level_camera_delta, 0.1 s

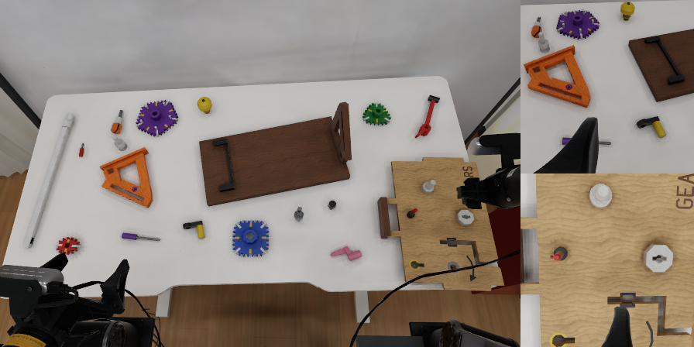R 389 661 240, 8 98 20, 100 -8 -3, 58. L -299 552 100, 10 55 83, 99 -4 -10, 100. Camera 873, -5 91 41, 100 6 0

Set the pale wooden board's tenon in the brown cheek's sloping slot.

R514525511494500502499
